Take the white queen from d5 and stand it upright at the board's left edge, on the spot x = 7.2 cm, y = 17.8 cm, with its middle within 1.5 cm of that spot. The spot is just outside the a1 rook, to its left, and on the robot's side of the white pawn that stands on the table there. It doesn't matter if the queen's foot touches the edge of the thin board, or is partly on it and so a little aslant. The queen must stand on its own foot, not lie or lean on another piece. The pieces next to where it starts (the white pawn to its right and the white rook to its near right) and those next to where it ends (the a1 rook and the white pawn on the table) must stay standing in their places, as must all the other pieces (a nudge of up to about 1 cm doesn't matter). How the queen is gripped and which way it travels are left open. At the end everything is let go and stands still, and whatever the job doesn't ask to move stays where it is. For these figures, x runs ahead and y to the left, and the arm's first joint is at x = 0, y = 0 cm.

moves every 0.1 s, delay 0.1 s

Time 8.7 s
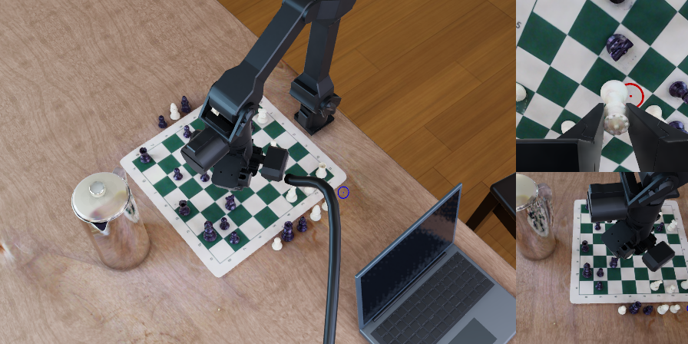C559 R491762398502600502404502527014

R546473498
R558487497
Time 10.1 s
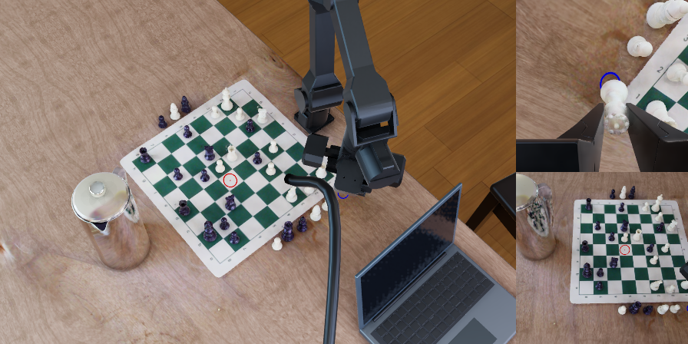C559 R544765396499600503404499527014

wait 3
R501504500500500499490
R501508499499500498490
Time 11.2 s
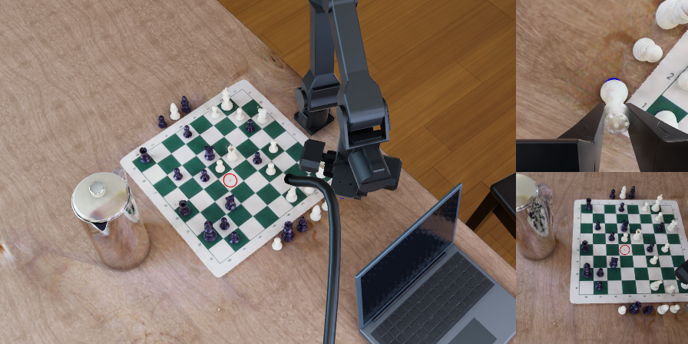C559 R544770396504600501404504527014

R500501500500500500490
R500500500500500500495
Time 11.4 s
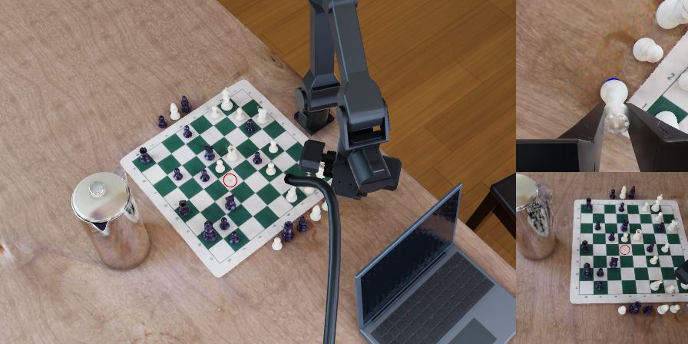C559 R544770396504600501404504527014

R500500500500500500495
R500500500500500500495
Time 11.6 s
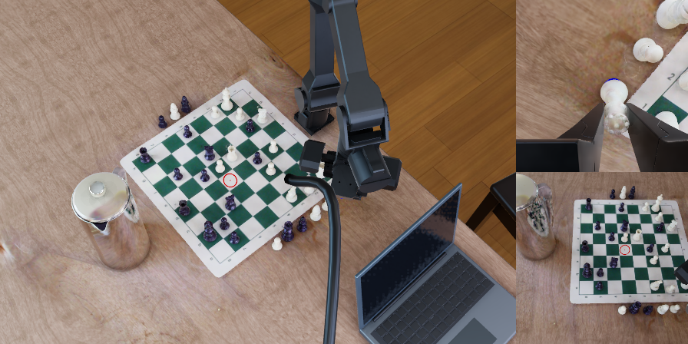C559 R544770396504600501404504527014

R500500500500500500530
R500500500500500500530
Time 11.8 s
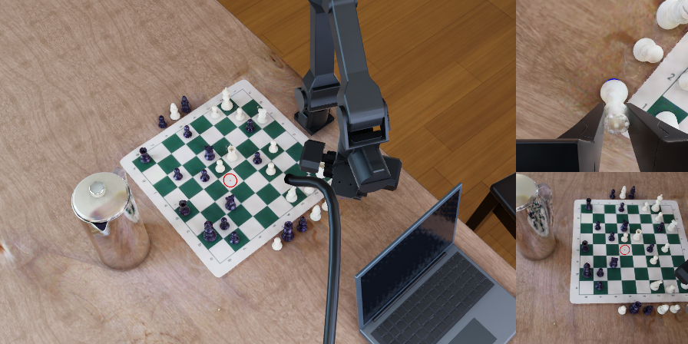C559 R544770396504600501404504527019

R500500501500500500519
hold
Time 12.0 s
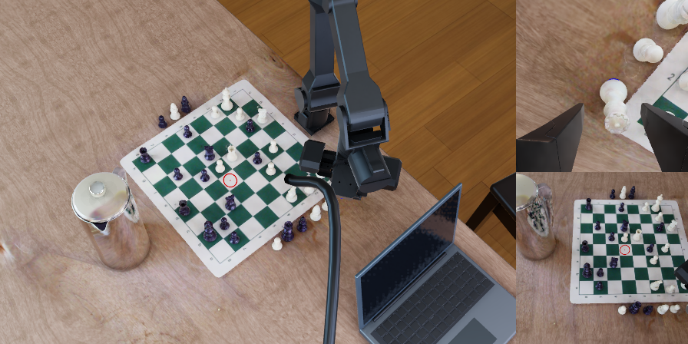C559 R544770396504600501404504527044

hold
hold
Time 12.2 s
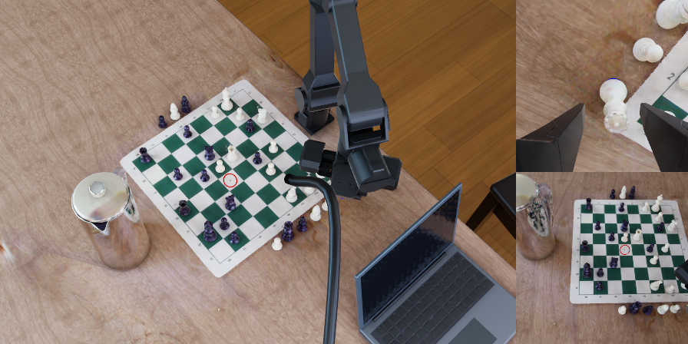C559 R544770396504600501404504527043

hold
R500495500
R500489500
R501475499
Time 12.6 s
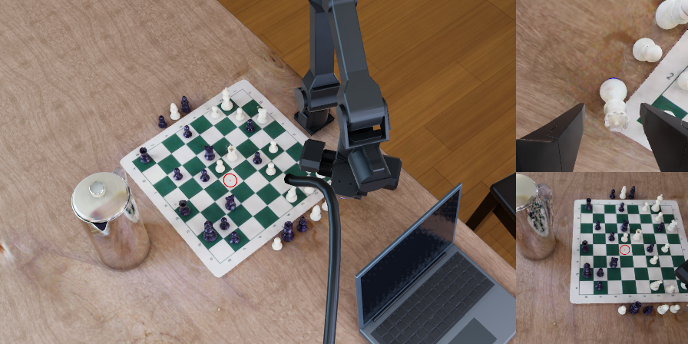C559 R544769396504600501404504527043

R500465499
R500461499
